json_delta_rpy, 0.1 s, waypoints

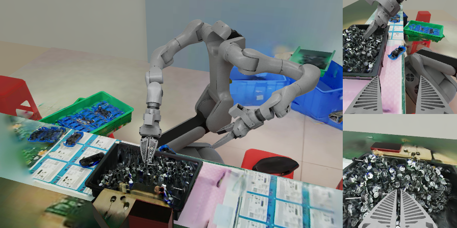R 544 405 118, 35 67 -66, 89 -46 1, 6. L 205 421 163, 56 -43 -71, -61 -79 -1, 100. Camera 837 1549 1178, -28 -78 -56, -94 34 0

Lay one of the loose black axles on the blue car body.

{"right": {"position": {"x": -2.6, "y": -5.4, "z": 14.2}, "rotation": {"roll": 0.2, "pitch": 0.5, "yaw": -0.3}, "grip": 0.00}, "left": {"position": {"x": 0.1, "y": -0.1, "z": 0.0}, "rotation": {"roll": 0.1, "pitch": 0.0, "yaw": 0.0}, "grip": 0.85}}
